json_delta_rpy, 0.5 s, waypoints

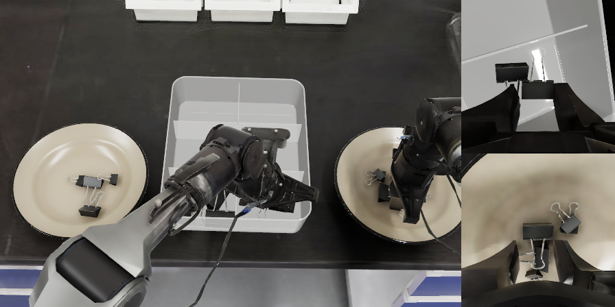R 445 -261 44, 4 0 -100, 99 -15 4, 36. L 424 -58 31, 12 -35 -93, -27 -91 31, 30. Camera 3 18 853, 53 1 -84, 2 -100 1

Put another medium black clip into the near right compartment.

{"right": {"position": {"x": 1.6, "y": 0.1, "z": 1.2}, "rotation": {"roll": 0.0, "pitch": -0.3, "yaw": -0.2}}, "left": {"position": {"x": -0.2, "y": -6.4, "z": 6.4}, "rotation": {"roll": -1.9, "pitch": -0.9, "yaw": 0.0}, "grip": 0.30}}
